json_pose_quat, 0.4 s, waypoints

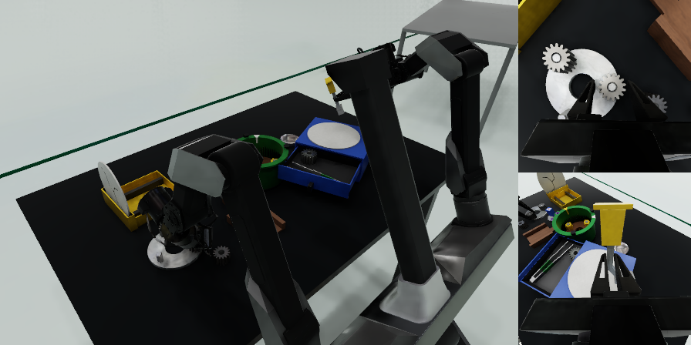R 418 -294 213, 64 65 -42, 71 -70 0, 10. L 361 298 28, 43 -40 -81, -70 -71 -2, 52. Camera -218 593 694, 61 -53 -59, -66 -75 0
{"right": {"position": [0.418, -0.294, 0.213], "rotation": [0.208, -0.778, -0.324, -0.497], "gripper": 0.010}, "left": {"position": [0.361, 0.298, 0.028], "rotation": [0.109, 0.878, -0.365, 0.289], "gripper": 0.052}}

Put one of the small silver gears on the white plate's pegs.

{"right": {"position": [0.418, -0.295, 0.213], "gripper": 0.000}, "left": {"position": [0.360, 0.297, 0.038], "rotation": [0.110, 0.880, -0.364, 0.285], "gripper": 0.054}}
